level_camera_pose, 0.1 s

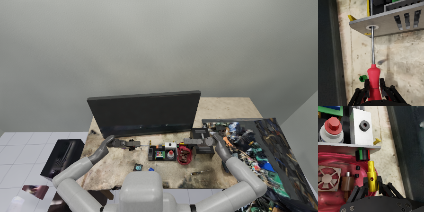R 224 1037 579, -57 74 36, 1 -43 90, 18. L -185 1078 583, 48 80 37, 2 41 -91, 21. Camera 1149, 1 72 70, 100 -1 0
R556759395443574536501457590018 L454769396548580537502541409021

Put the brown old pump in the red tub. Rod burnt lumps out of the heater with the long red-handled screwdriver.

R556759395443574536501457590000 L459768394551579535500541409000
